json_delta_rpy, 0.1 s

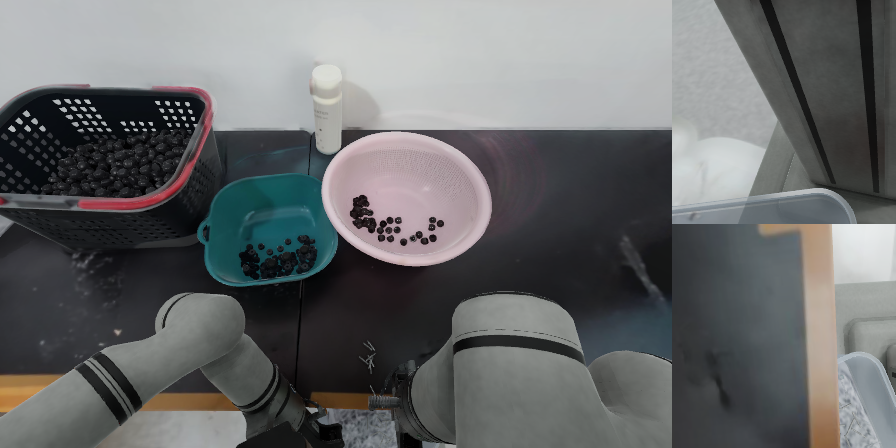R 113 -41 14, -7 0 -100, -100 2 7, 0. L 48 53 -62, -45 -42 -79, -33 90 -29, 3. Camera 127 46 499, 53 0 -85, 0 -100 0

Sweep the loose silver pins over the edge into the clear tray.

{"right": {"position": {"x": 18.6, "y": 6.3, "z": -1.0}, "rotation": {"roll": 0.0, "pitch": -0.6, "yaw": 1.4}}, "left": {"grip": 0.00}}
